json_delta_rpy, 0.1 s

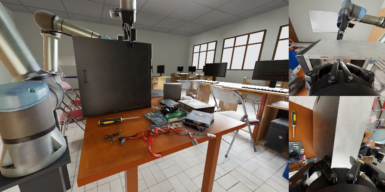R 457 -116 423, 31 54 -78, 7 81 59, 82. L 497 20 386, -22 -90 -38, -97 23 2, 0. Camera 82 -757 271, 59 77 -24, 79 -61 0

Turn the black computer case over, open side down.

{"left": {"position": {"x": -0.3, "y": -0.1, "z": 0.3}, "rotation": {"roll": -0.1, "pitch": -0.1, "yaw": -0.1}, "grip": 0.01}}
